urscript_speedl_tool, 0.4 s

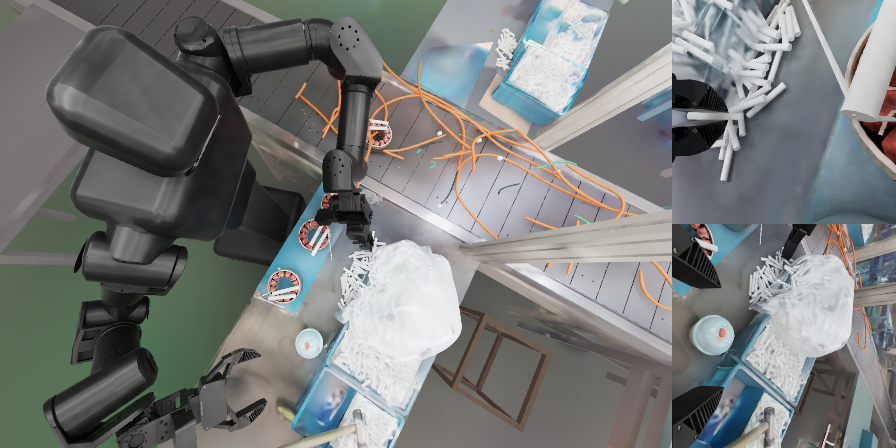R -160 594 -253, 82 56 15, 18 0 -98, 94. L 113 779 68, 36 83 -42, 29 33 90, 7. Camera 825, 0 98 18, 100 0 0

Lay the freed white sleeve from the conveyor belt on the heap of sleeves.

speedl(in_tool([0.000, 0.000, 0.000, 0.00, 0.00, 0.00]), a=5) # right
rq_move(0) # right
speedl(in_tool([0.018, -0.023, 0.003, 0.05, 0.00, 0.12]), a=5) # left
rq_move(255) # left
